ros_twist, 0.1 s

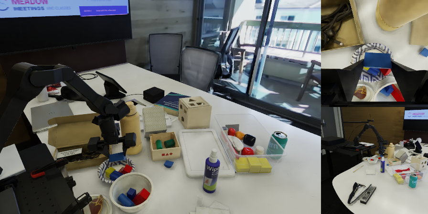R 412 92 83, 13 0 -99, 77 -63 10, 59. Camera 126 -509 638, 59 66 -46, 74 -67 -1

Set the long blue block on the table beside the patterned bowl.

twist: {linear: {x: 0.004, y: -0.002, z: 0.004}, angular: {x: 0.00, y: 0.00, z: 0.00}}
gripper: {position: 0.053}
